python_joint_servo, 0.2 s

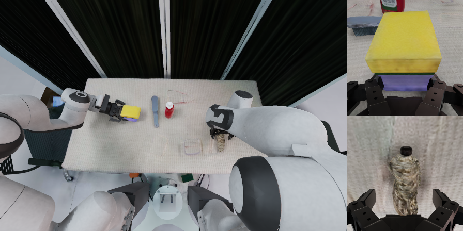R joints 23 18 -26 -140 10 135 -56, 391 -283 35, -35 0 -94, -1 -100 0, 85. L joints 53 45 -30 -115 -32 120 98, 498 284 23, -5 -84 -55, -100 6 0, 58. Camera 189 -12 856, 36 1 -93, 7 -100 1
right.servo_j([0.404, 0.320, -0.452, -2.441, 0.176, 2.361, -0.977])
right.gripper.move(0.085)
left.servo_j([0.917, 0.777, -0.531, -2.012, -0.558, 2.092, 1.710])
left.gripper.move(0.058)

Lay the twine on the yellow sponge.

right.servo_j([0.397, 0.330, -0.444, -2.447, 0.188, 2.380, -0.987])
left.gripper.move(0.019)
